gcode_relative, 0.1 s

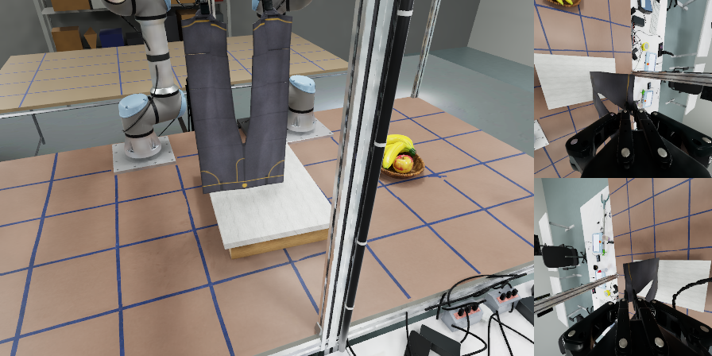R 501 -146 651, 52 -3 -85, -85 5 -52, 12. L 512 19 652, 52 -3 -85, 85 -5 52, 10. Camera 1498 -334 815, -78 28 -55, 34 94 0

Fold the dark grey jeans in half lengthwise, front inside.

T1 G91 G1 X0.3 Y4.8 Z0.0 A0.0 B0.0 C0.0 S0.3
T2 G91 G1 X0.1 Y5.0 Z0.0 A0.2 B0.2 C0.0 S0.0
